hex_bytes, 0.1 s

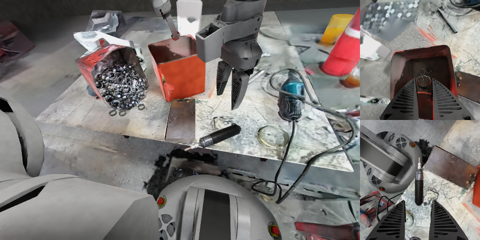R 113 302 339, 0 100 0, -39 0 92, 65. L -47 222 685, 20 92 34, 26 29 -92, 37. Base. Head 15 50. Camera 519, -8 75 66, 99 10 0

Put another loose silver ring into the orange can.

8008008008008008007137837C59DE7E37C3839C7D800800800800800
